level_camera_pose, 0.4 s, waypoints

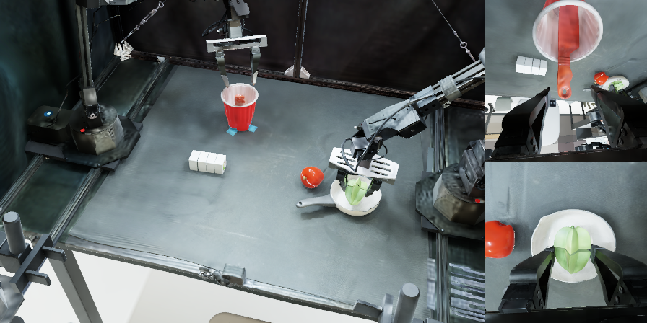R 273 894 786, 4 99 16, 93 3 -36, 45. L -7 752 1029, 10 89 -45, 99 -3 16, 58. Camera 931, 0 71 70, 100 0 0
R568723447504599516593503464045 L498688507510589455599497516058

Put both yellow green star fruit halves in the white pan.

R569725447506598516593500463000
